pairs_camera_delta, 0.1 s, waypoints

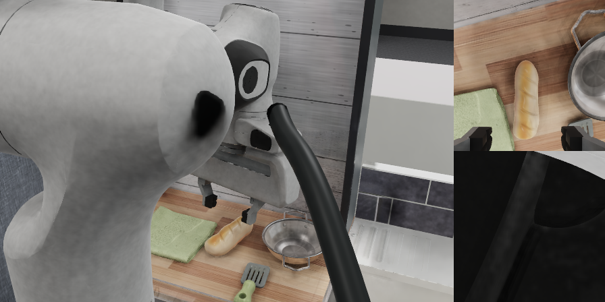R 4 83 732, -10 95 31, 80 26 -54, 58. Camera 463, 0 -90 -44

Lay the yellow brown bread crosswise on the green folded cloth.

position x=+0 y=+3 z=+1 rotation rx=+0.0 ry=+0.4 rz=+0.2 grip=-6
